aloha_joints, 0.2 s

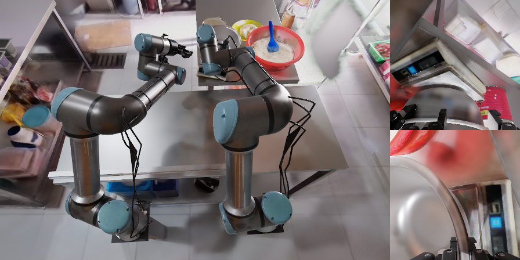R joints 97 -59 78 -138 -106 -64, 787 -140 227, 49 -21 -85, -78 33 -53, 14. L joints 67 -55 80 -164 -111 18, 801 2 263, 51 -61 -61, 77 64 0, 53. Camera -113 -4 1056, 48 -1 -88, -5 -100 -2
[1.166, -0.958, 1.388, -2.856, -1.937, 0.311, 0.60, 1.691, -1.029, 1.362, -2.404, -1.843, -1.118, 0.16]

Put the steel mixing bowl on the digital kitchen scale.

[1.166, -0.958, 1.388, -2.856, -1.937, 0.311, 0.60, 1.692, -1.028, 1.365, -2.405, -1.843, -1.116, 0.00]
